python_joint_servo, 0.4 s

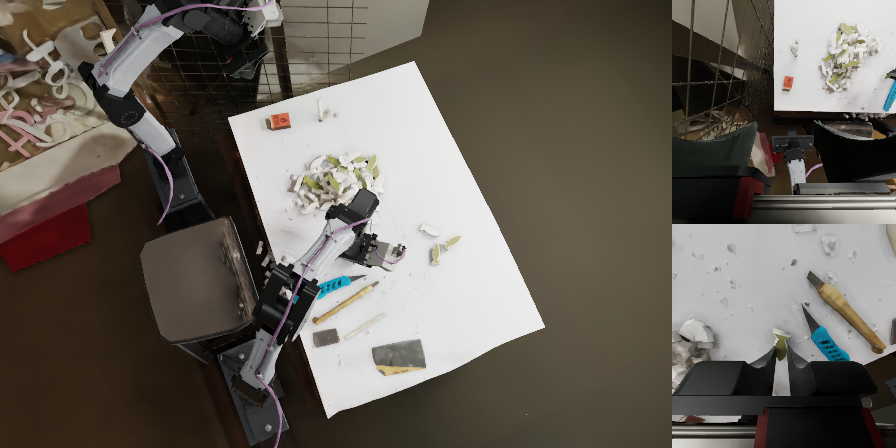R joints 35 124 92 -59 17 78, 337 -95 28, 16 -23 -96, -69 -72 6, 16. L joints 11 85 111 -88 6 11, 272 349 323, 48 -1 -88, -3 -100 0, 87. Camera 175 -382 1405, 12 26 -96, 92 -40 0
right.servo_j([0.602, 2.156, 1.610, -1.029, 0.290, 1.358])
right.gripper.move(0.016)
left.servo_j([0.190, 1.478, 1.933, -1.531, 0.106, 0.187])
left.gripper.move(0.087)

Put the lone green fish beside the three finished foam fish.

right.servo_j([0.531, 2.146, 1.734, -1.026, 0.261, 1.028])
right.gripper.move(0.002)
